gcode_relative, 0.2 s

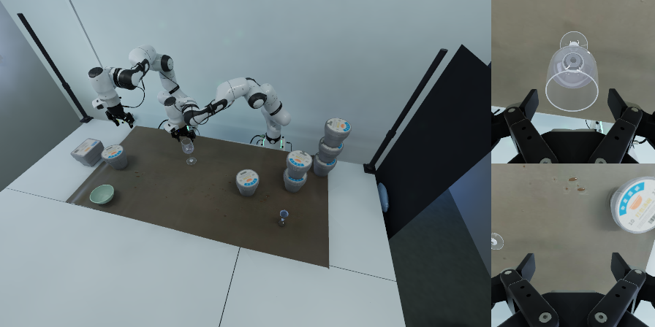R 534 -424 357, -5 -1 -100, 3 -100 1, 88. L 404 -127 191, -17 -1 -98, 18 -98 -2, 88. Camera 1379 522 1171, -66 -16 -74, -24 97 0

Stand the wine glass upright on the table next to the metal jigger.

T2 G91 G1 X0.3 Y0.3 Z-16.7
